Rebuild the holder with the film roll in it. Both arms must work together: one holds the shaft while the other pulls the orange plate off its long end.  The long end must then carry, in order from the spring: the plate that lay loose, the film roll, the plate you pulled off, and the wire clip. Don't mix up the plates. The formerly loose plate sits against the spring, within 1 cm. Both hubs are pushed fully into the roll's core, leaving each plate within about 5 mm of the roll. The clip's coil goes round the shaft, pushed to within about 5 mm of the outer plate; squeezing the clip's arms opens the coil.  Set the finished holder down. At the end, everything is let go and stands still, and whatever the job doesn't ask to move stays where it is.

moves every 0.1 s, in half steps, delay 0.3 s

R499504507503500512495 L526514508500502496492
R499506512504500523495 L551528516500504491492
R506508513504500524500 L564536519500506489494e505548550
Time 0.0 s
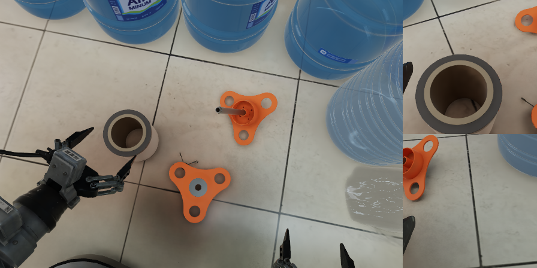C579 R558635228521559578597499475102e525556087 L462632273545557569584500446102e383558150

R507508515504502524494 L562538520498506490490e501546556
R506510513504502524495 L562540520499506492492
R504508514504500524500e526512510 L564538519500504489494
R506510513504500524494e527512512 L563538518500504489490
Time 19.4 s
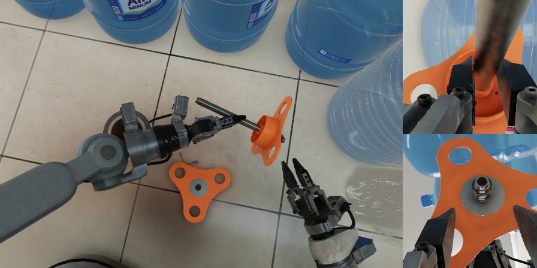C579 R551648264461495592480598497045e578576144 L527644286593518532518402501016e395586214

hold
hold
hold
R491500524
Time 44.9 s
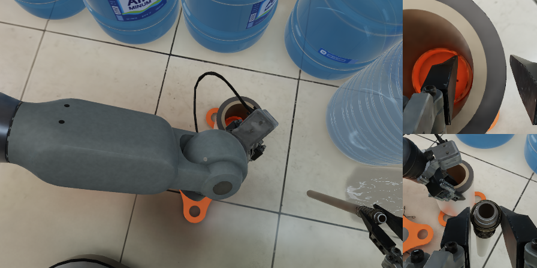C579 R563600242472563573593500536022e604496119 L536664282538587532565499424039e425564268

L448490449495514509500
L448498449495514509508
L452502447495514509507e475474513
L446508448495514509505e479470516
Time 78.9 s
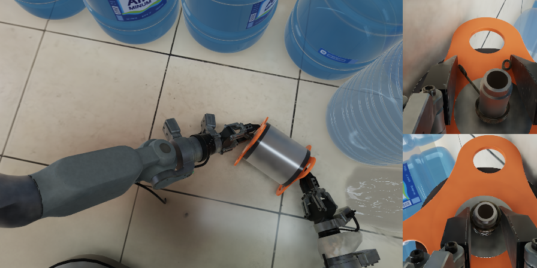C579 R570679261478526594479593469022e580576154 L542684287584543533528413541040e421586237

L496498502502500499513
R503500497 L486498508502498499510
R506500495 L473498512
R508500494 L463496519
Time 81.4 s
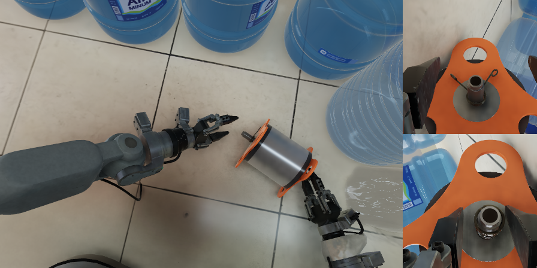C579 R573679259478526594479593469033e581575153 L525677289584543533528413541066e403581238

R501490473
R501492478
R504492480
R503494483
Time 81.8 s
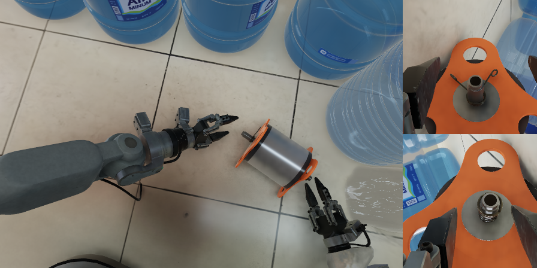C579 R574676252478526594479593469042e584572148 L525677289584543533528413541066e403581238

R502496484
R502496484
R503496483
R503496488
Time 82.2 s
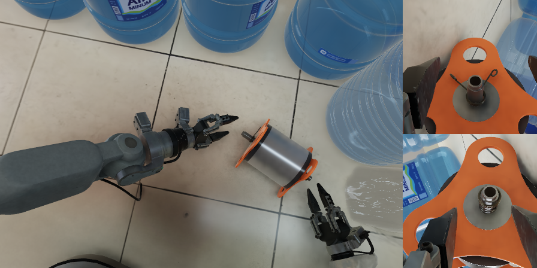C579 R575675249478526594479593469042e585570146 L525677289584543533528413541066e403581238

R499498494
hold
hold
hold
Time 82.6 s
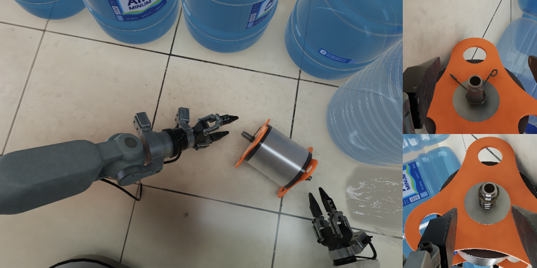C579 R575674247478526594479593469042e586569144 L525677289584543533528413541066e403581238

hold
hold
hold
hold
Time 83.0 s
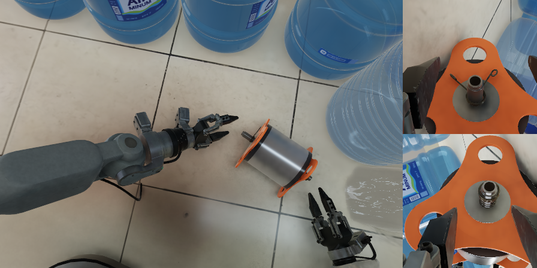C579 R575674247478526594479593469042e586569144 L525677289584543533528413541066e403581238

hold
hold
hold
hold
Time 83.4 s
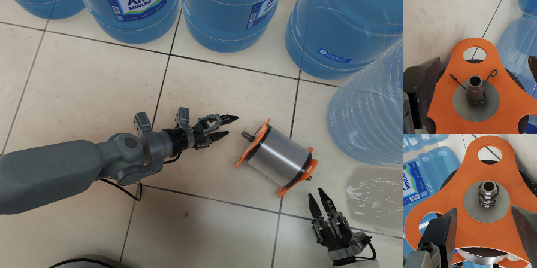C579 R575674247478526594479593469042e586569144 L525677289584543533528413541066e403581238

hold
hold
hold
hold
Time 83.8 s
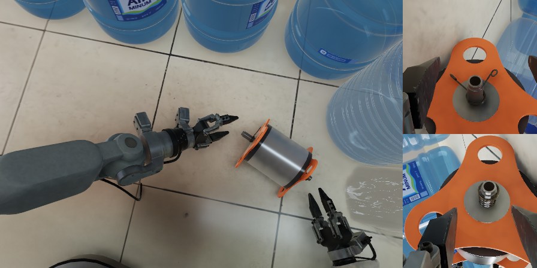C579 R575674247478526594479593469042e586569144 L525677289584543533528413541066e403581238

done
